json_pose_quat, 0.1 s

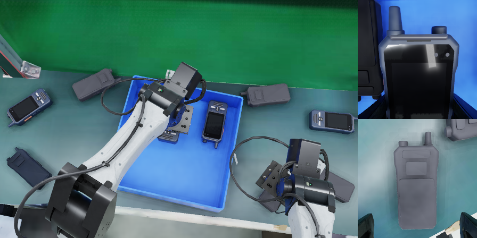R 225 -264 85, 17 -13 -98, -59 -81 0, 78. L 387 14 76, 19 -2 -98, -17 -99 -1, 54. Camera 99 -20 949, 32 2 -95, 5 -100 0
{"right": {"position": [0.225, -0.264, 0.085], "rotation": [0.034, 0.945, -0.310, 0.099], "gripper": 0.078}, "left": {"position": [0.387, 0.014, 0.076], "rotation": [0.004, 0.992, -0.084, 0.096], "gripper": 0.054}}

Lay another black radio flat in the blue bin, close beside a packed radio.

{"right": {"position": [0.220, -0.264, 0.081], "rotation": [0.036, 0.944, -0.314, 0.091], "gripper": 0.080}, "left": {"position": [0.388, 0.014, 0.081], "rotation": [0.006, 0.991, -0.081, 0.102], "gripper": 0.038}}
